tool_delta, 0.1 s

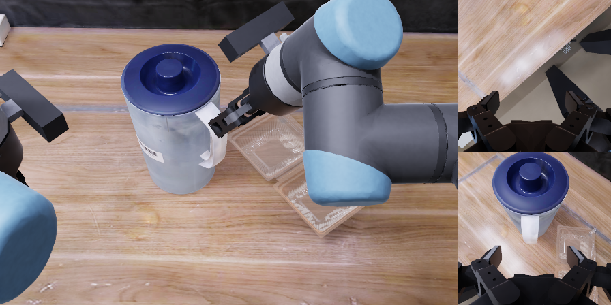R 18 551 475, -36 85 39, 74 0 68, 85. L -253 545 307, -1 100 0, 73 1 -69, 85. Camera 862, 0 81 59, 100 0 0

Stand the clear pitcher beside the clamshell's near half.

R497498508500500500490 L500500500
